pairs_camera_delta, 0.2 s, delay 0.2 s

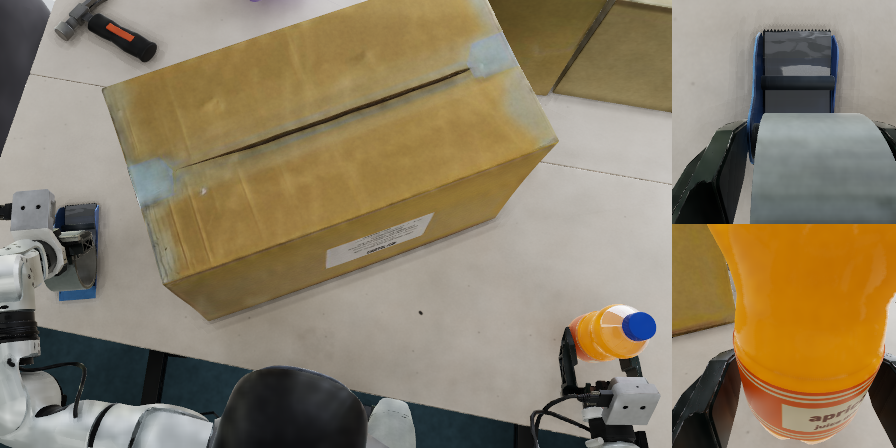R 339 149 793, 1 -90 44, 100 2 1, 64. L -400 24 902, -5 -20 98, 100 -9 3, 57. Camera 919, 0 -29 -96

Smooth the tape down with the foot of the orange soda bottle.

R: position x=-10 y=-16 z=-29 rotation rx=+2.4 ry=+0.5 rz=-1.3 grip=-41 | L: position x=+1 y=-2 z=+5 rotation rx=+0.4 ry=-0.3 rz=+0.1 grip=-40
